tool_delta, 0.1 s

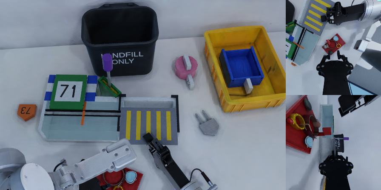R 13 673 278, -56 0 83, 0 -100 0, 6. L -89 649 177, 32 89 33, 49 15 -86, 27. Camera 744, 0 86 51, 100 0 0

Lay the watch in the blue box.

R500500500500500500494 L498494497502500482501
